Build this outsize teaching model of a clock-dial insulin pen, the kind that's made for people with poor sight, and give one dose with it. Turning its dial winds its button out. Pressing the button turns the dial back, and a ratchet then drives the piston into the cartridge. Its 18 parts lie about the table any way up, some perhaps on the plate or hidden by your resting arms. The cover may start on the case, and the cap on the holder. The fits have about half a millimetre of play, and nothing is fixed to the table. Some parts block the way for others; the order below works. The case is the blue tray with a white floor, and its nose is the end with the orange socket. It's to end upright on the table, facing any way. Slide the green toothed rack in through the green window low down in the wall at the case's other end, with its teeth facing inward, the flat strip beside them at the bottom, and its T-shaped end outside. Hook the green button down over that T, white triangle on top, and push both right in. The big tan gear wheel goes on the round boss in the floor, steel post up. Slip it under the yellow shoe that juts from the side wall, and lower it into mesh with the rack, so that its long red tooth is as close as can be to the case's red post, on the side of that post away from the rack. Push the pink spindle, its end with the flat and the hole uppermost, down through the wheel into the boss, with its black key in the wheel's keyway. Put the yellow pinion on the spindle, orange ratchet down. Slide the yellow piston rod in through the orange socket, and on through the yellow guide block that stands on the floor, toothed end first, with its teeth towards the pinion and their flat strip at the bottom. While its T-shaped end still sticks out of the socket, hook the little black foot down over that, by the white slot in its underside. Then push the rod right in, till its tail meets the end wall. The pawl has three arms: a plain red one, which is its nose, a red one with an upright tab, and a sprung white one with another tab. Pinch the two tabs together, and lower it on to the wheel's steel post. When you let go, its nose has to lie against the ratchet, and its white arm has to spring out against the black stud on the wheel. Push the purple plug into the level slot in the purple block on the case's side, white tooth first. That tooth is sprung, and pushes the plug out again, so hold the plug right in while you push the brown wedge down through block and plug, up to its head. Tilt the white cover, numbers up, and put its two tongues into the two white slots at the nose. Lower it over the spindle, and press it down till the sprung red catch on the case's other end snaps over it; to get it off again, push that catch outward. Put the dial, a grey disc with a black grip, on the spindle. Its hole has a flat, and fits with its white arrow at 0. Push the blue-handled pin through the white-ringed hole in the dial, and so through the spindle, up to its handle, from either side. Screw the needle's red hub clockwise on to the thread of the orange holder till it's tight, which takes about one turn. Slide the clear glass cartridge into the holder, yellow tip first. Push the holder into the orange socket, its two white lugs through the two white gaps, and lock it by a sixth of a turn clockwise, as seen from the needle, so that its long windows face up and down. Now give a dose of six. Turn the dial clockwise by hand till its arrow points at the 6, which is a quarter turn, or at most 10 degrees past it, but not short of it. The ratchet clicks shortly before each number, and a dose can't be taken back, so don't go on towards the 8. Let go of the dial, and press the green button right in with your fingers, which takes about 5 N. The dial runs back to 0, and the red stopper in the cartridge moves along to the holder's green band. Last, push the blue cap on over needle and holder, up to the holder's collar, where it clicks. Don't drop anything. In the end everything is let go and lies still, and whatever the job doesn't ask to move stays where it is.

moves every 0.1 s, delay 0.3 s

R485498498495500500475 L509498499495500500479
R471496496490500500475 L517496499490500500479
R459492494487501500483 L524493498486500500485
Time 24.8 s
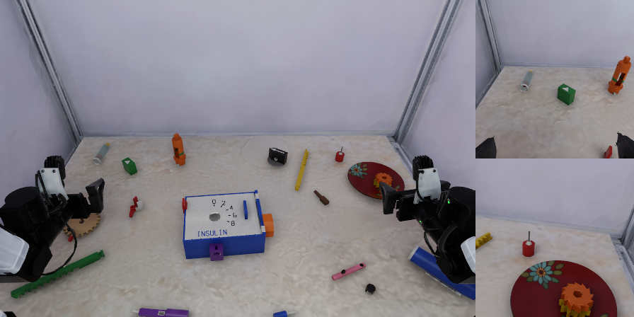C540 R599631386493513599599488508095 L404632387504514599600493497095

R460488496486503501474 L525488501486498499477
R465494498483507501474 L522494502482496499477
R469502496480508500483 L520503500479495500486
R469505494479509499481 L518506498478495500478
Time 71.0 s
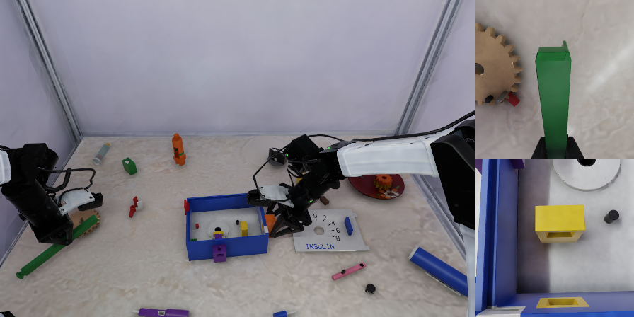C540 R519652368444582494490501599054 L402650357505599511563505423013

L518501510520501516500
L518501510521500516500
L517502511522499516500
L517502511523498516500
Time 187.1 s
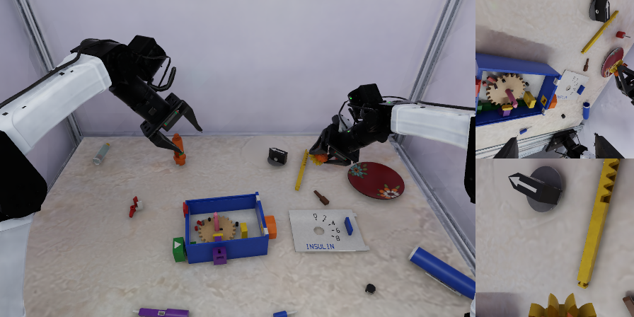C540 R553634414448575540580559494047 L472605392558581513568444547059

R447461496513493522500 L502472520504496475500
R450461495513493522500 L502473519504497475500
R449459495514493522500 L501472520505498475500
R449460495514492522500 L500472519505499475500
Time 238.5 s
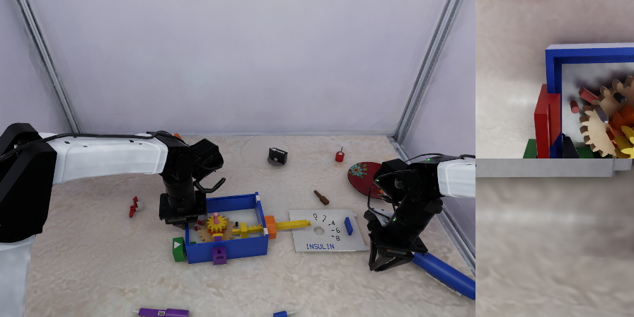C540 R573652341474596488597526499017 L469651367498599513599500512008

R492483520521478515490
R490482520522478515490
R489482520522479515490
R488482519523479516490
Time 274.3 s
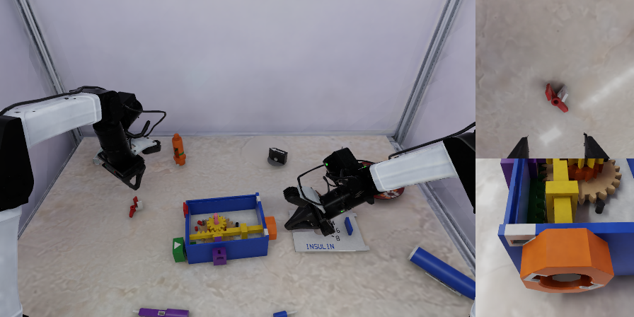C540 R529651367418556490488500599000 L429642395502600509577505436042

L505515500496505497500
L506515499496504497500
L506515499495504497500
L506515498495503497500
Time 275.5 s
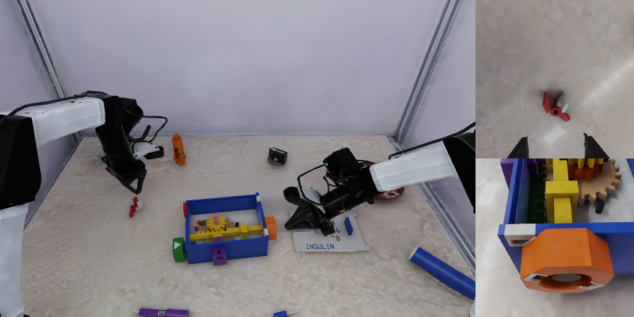C540 R529651367418556490488500599000 L430646396505600505572500431042

L501520501
L501527501
L501528498
L501525497
L501519498
L501516498
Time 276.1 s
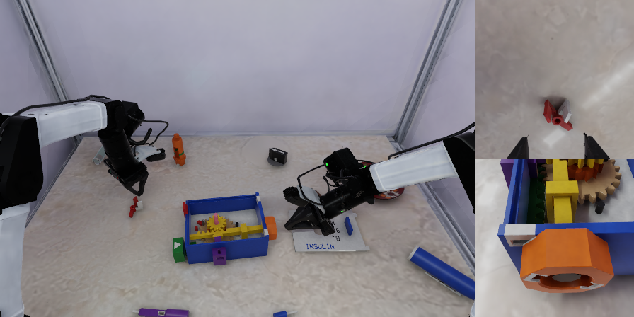C540 R529651367418556490488500599000 L430650397505600505572500430042

L501515497
L501515496
L501516495
L501516495
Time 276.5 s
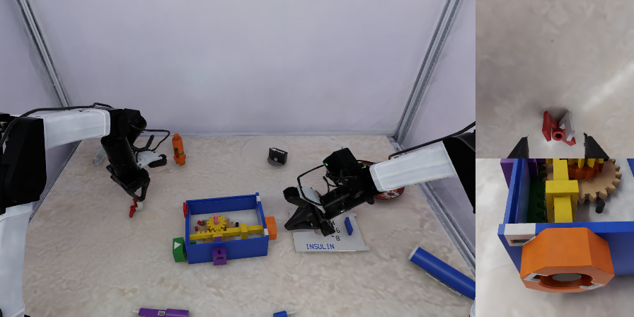C540 R529651367418556490488500599000 L431655397505600506572500430042

L501514495
L501511495
L501508494
L500506494
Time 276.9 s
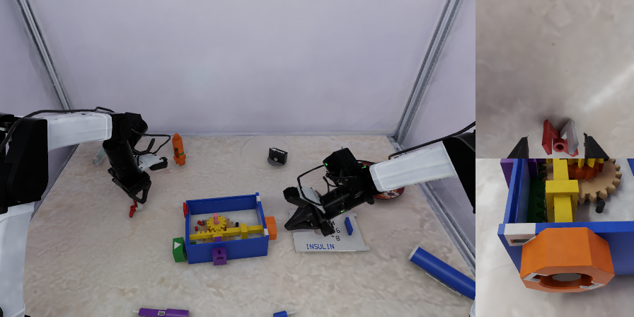C540 R529651367418556490488500599000 L431658398505600506572500430042

L500506493
L499505494
L499503496
L500501499500500501495
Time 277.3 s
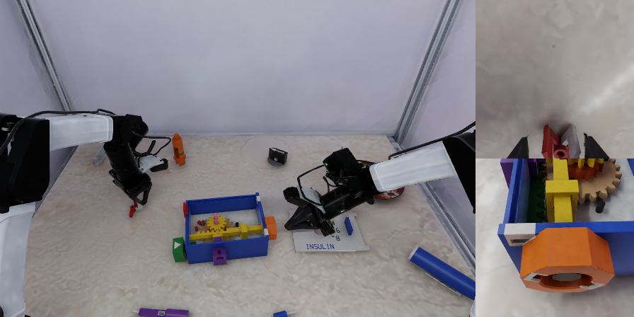C540 R529651367418556490488500599000 L431659398505600506572500430042

L500499500500500500495
L500499501500500500492
L500499500500500500492
L500499500500500500492
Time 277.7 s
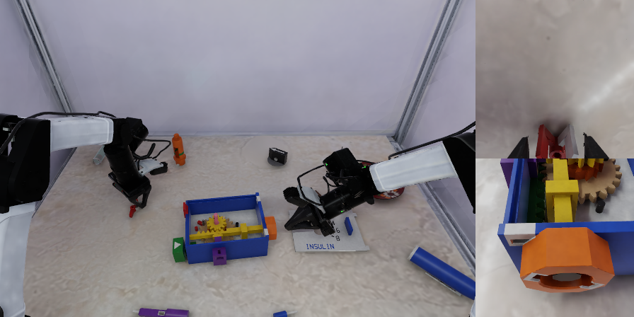C540 R529651367418556490488500599000 L430661396505600504572499430040

L500499500500500500492
L500499500500500500492
L500499500500500500492
L500499500500500500492
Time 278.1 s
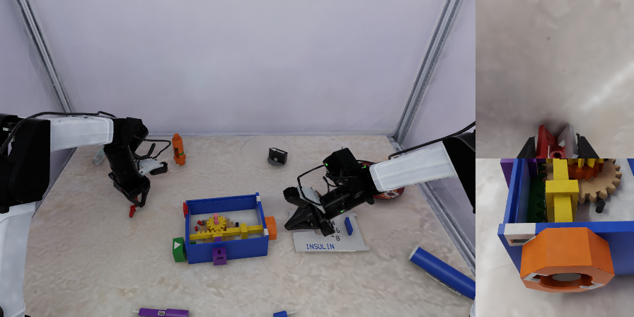C540 R529651367418556490488500599000 L430661396505600504572499430030

L500499500500500500492
L500499500500500500492
L500499500500500500492
L500499500500500500493
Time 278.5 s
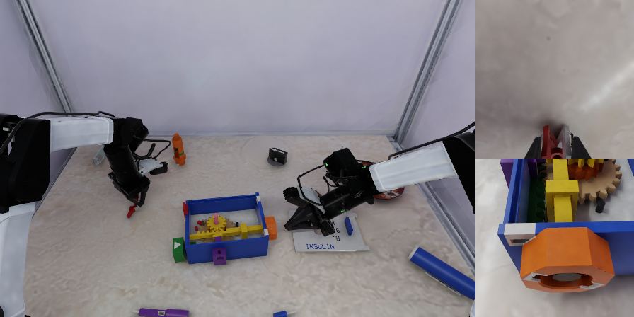C540 R529651367418556490488500599000 L430661396505600504572499430020

L500499500500500500494
L500499500500500500495
L500499500500500500495
L500499500500500500495
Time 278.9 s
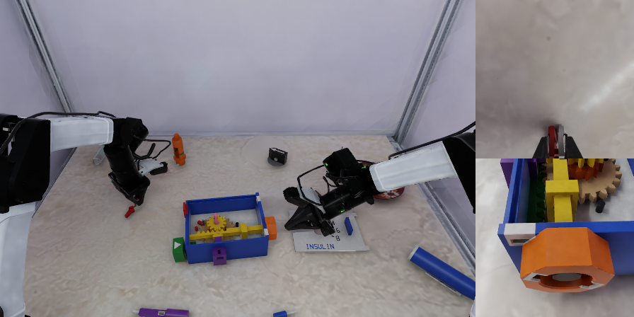C540 R529651367418556490488500599000 L430661396505600504572499430012

L500499500500500500506
hold
hold
hold
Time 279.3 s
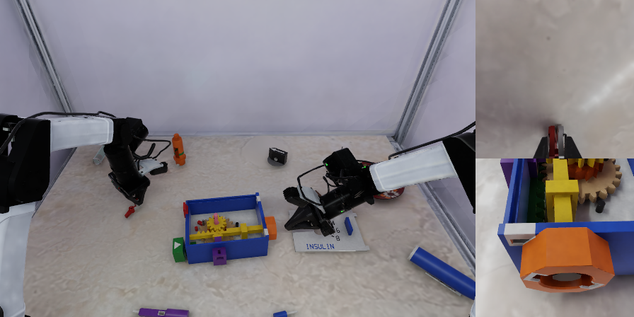C540 R529651367418556490488500599000 L430661396505600504572499430011

R504499506498505496514 L500484501
R508499511497509492506 L500469501
R510499514495511491505 L500460501
R511496518495513490500 L509454498502497500500
R512493521496514490505 L518453492501494500500
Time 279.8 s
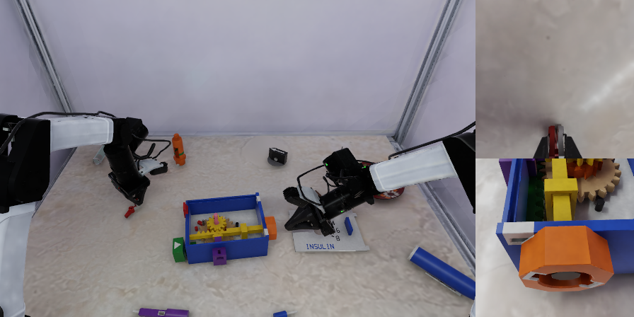C540 R529652367419558491490501599006 L430660396505600504572499430011

R513493521496515489505 L525450487501491500500
R514493520495515489505 L530446487502490500500
R515492520495515488500 L529446486502488500500
R515491520495515489500 L526447486502487500500
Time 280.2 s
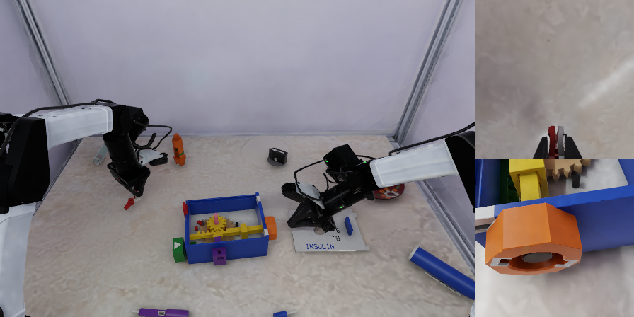C540 R532653371424565496501507600004 L433651396504600503574499432011

R515492520495515488500 L527452484501485500500
R515494519495515488500 L529456482501484500500
R515495518494515488500 L531461481500484500500
R516497518494516488506 L534471480499483500500
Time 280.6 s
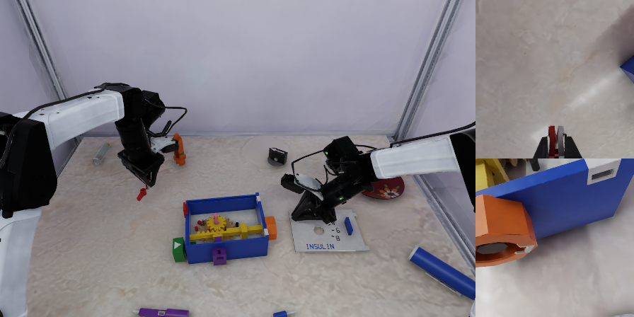C540 R535652376431573502515512598006 L444639394505600504579499439011

R517500517493516488506 L536480480499482501500
R518502517493516488500 L536491480497481502500
R518501517493516487500 L537500480496480502500
R518500517493516487500 L538502482497479502500
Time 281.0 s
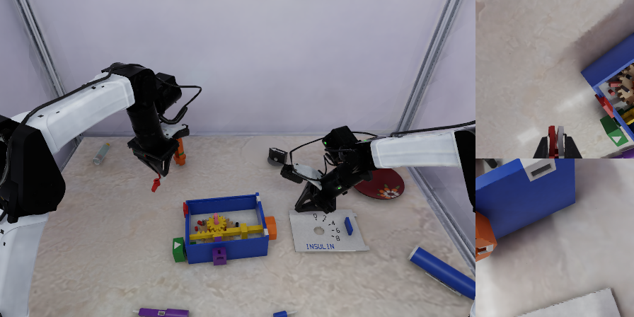C540 R538651382440580507529514595010 L455626389506600507586498449011

R518499517493515487500 L537502483498479502500
R519499517493516487506 L534512486499480501500
R520500517493517486506 L529523487499482501500
R519500514493515487500 L520527490499485502500
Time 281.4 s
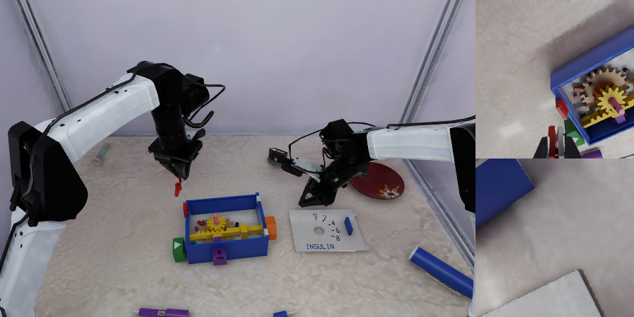C540 R541651387450586509543515589012 L468625383505600506593498463011

R521500515493517486500 L513536499500489501500
R522499516492518485500 L508539505502493500500
R519499512493515488500 L504533507503496500500
R521499513493516486505 L504524509505497499500
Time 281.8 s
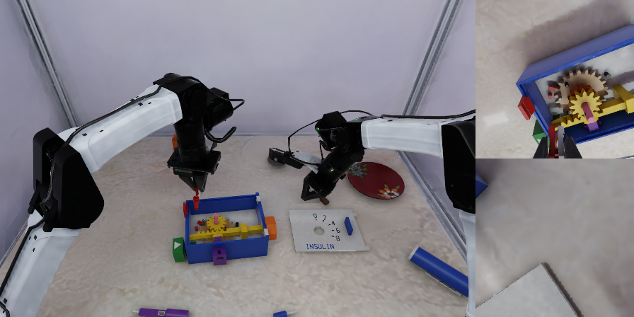C540 R544651392461592510556515582017 L477630377502600503597498477011

R523500512492517485505 L506515512507498497500
R520499511493514487500 L505509510506499497500
R520499510493515487500 L503502507505499497500
R522499506493515487500 L503494507506500497500
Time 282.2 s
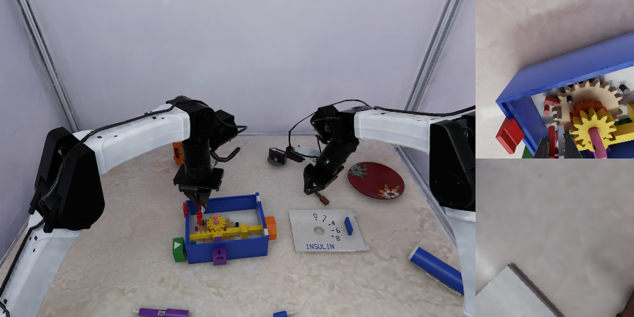C540 R548651397473596509568512572020 L477643377499600500598501481011

R521498508493514487500 L502493506505500498500
R518499505495511490500 L500492504504500499500
R517499502495510491505 L500490504504500499500
R517499499494509491505 L500490503504500499500
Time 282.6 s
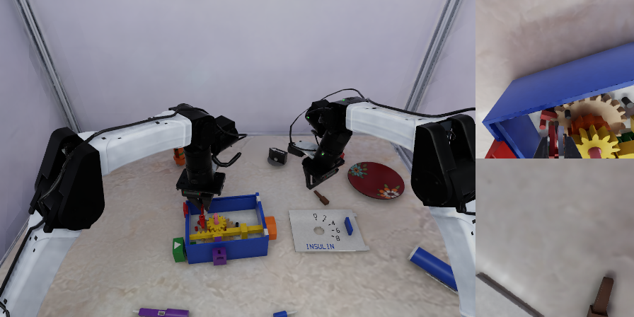C540 R551651402484598507578508562022 L478647378500600502598500481011

R515497503495509491500 L500491502503500499500
R515497506496508492500 L500494501
R516498503495509491500 L500498500
R516498500495508492500 L500502499
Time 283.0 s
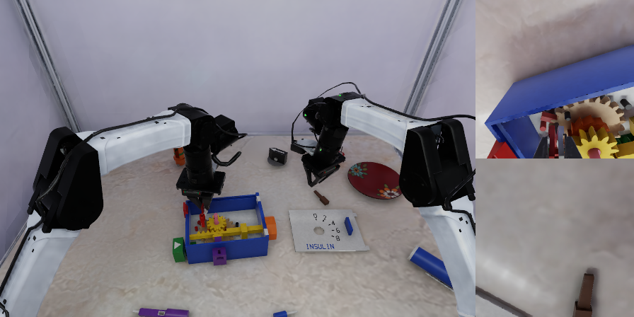C540 R553651405490599505583506555026 L478645379501600504598500481011

R514498498496506493500 L500503499
R513498494496504494500 L500503499
R511497494497502495500 L500503499
R509497497499502496500 L500503499
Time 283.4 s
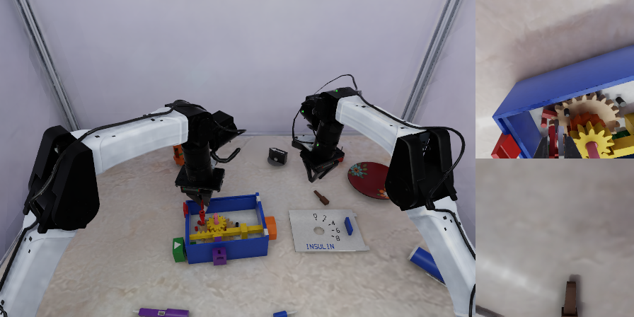C540 R554651408495600503587503549026 L478643379502600506598499481011

R508498498500501497500 L500503499
R508498499 L500503499
R507498499 L500503499
R506498499 L500503499
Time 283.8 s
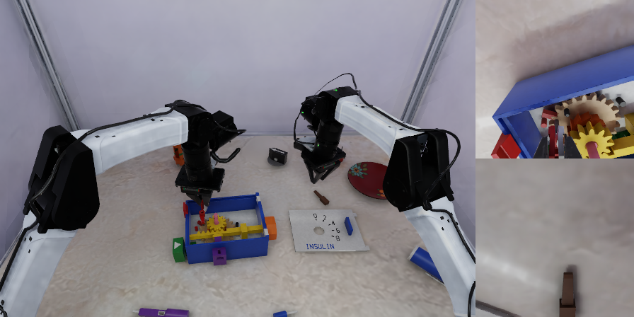C540 R555651407497600501588502547026 L478643379502600506598499481011

R504498498 L500503499
R501498497 L500503499
R500496498 L500502499
R498493501 L500503499
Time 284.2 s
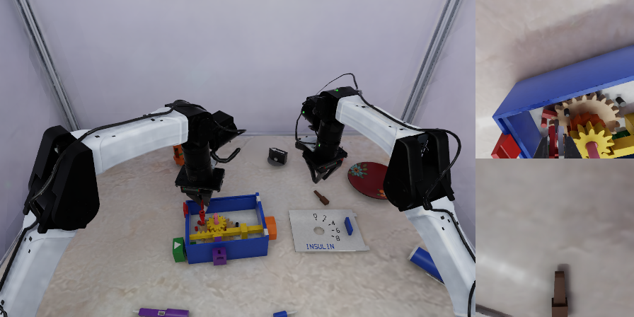C540 R557651407499600501588500547026 L478643379502600506598499481011

R498492502 L500503499
R498492502 L500502499
R498492502 L500505499
R498492502 L500508500498500501500
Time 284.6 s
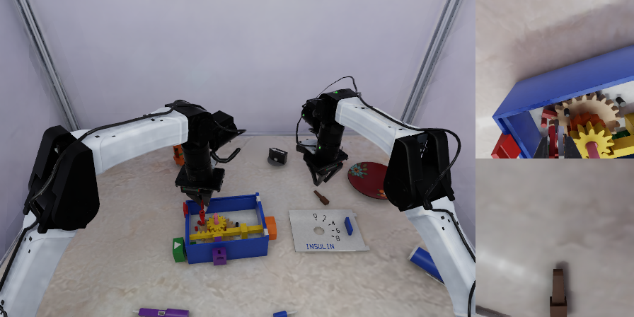C540 R558652406500600499588500547026 L478643379502600506598499481011

R498493502 L500511500497499501500
R498495501 L501513500497499502500
R498497501 L501512500497500501500
R498499501 L502509501
L502506502
L502508502
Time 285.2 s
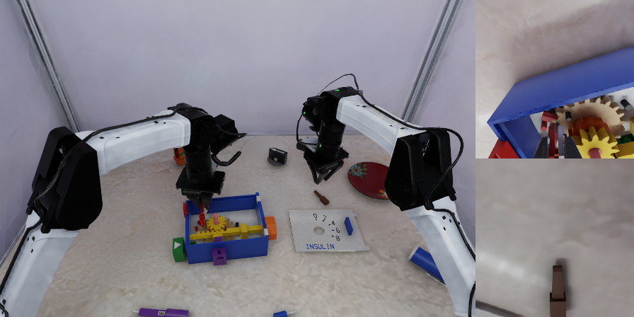C540 R558651407500600500588500547026 L478646378500600504598501482011

L502509502
L502509501
L501507501
L501506501
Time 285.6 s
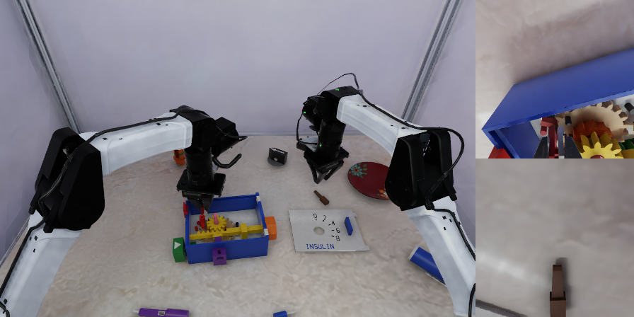C540 R558650407500600501588500547026 L478648379500600503598501482011

L501506501
L501505501
L501505501
L500504501
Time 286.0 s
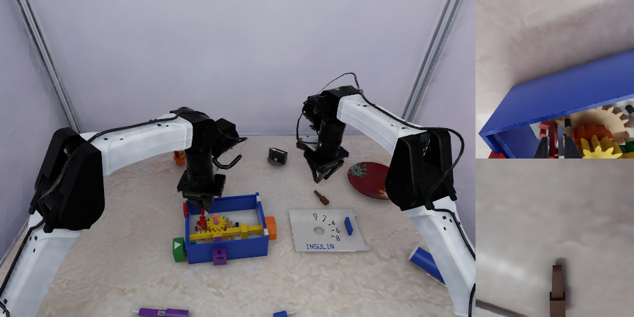C540 R558650407500600501588500547026 L478648379500600504598501482011

hold
hold
hold
hold
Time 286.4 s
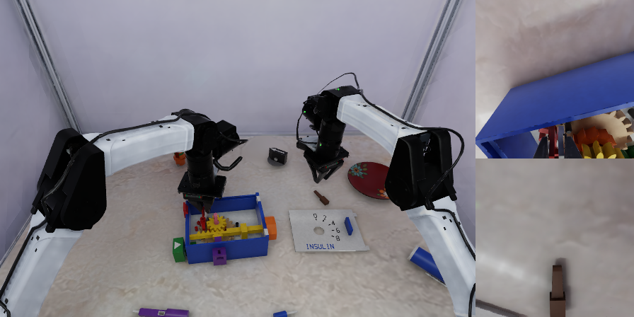C540 R558650407500600501588500547026 L478650379499600503598501482011

L500502500
L500505500499502499500
L500505500
L501506500498503499500
L501507500498504499500
L501507500498503499500
L501506499498503499500
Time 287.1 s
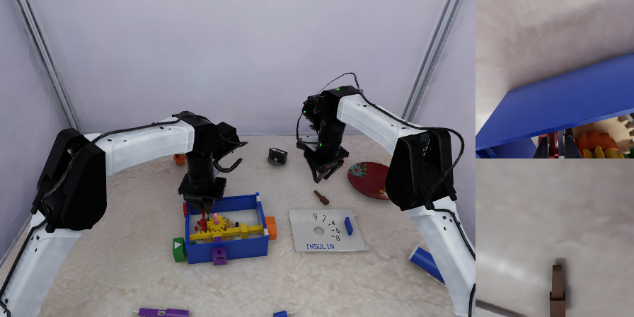C540 R558650407500600501588500547026 L479651379500600503598501481011

L501505499
L501505499
L501504499
L501504499
